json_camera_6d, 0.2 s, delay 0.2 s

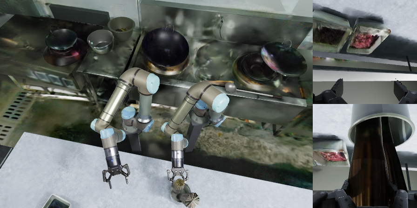R 137 515 1241, 1 98 -20, 100 -1 0, 65. L -205 454 1096, 25 96 -10, 97 -25 9, 87. Camera 1561, 0 -56 -83
{"right": {"position": [0.137, 0.515, 1.241], "rotation": [0.003, 0.202, 0.979, 1.000, -0.008, -0.001], "gripper": 0.065}, "left": {"position": [-0.205, 0.454, 1.096], "rotation": [-0.059, 0.117, 0.991, 0.965, -0.246, 0.087], "gripper": 0.087}}

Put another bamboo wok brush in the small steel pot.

{"right": {"position": [0.140, 0.556, 1.312], "rotation": [0.005, 0.201, 0.979, 1.000, -0.009, -0.003], "gripper": 0.025}, "left": {"position": [-0.205, 0.454, 1.096], "rotation": [-0.060, 0.116, 0.991, 0.965, -0.246, 0.087], "gripper": 0.087}}
